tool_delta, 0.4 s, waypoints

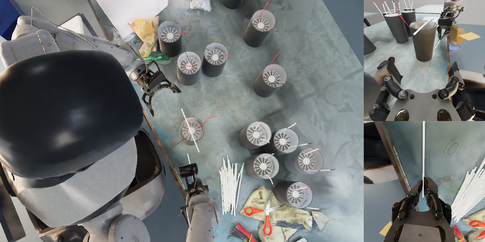R 50 1255 -49, -9 92 38, 97 -1 23, 2. L -53 1160 245, 66 14 -74, -74 0 -67, 120. Camera 1266, 0 99 16, 100 0 0

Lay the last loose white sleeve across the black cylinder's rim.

R512500472500500500498 L500500500500500500499
